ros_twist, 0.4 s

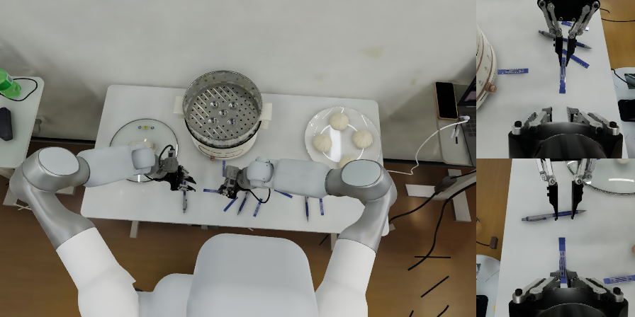R 422 69 58, 1 49 -87, 100 -3 -1, 10. L 430 170 71, 1 -50 -87, -100 -1 0, 25. Camera 59 -9 1381, 35 1 -93, 7 -100 1

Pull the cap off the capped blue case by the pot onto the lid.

right_twist: {linear: {x: -0.002, y: -0.002, z: 0.000}, angular: {x: 0.03, y: 0.00, z: 0.06}}
right_gripper: {position: 0.000}
left_twist: {linear: {x: 0.001, y: -0.007, z: -0.003}, angular: {x: 0.01, y: 0.00, z: 0.01}}
left_gripper: {position: 0.027}
